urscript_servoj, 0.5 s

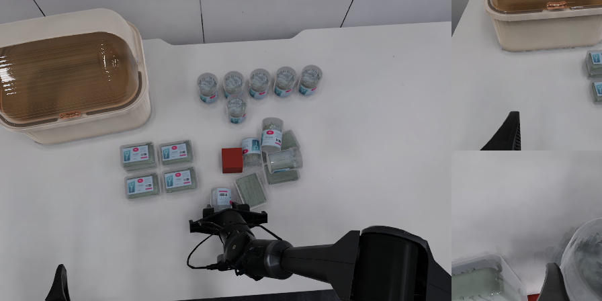R joints 68 120 -55 -80 29 -41, 240 24 30, 54 16 -83, -6 99 16, 51. L joints 0 1 -29 5 63 -3, 111 325 286, 85 9 -53, 8 -100 -3, 99. Camera 85 28 845, 34 -3 -94, -9 -100 0
servoj([1.1821, 2.0987, -0.9550, -1.3999, 0.5055, -0.7192]) # right
rq_move(125) # right
servoj([-0.0009, 0.0190, -0.5042, 0.0830, 1.0985, -0.0473]) # left
rq_move(0) # left

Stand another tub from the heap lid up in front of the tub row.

servoj([1.0320, 1.8729, -0.8969, -1.2535, 0.3898, -0.7806]) # right
rq_move(141) # right
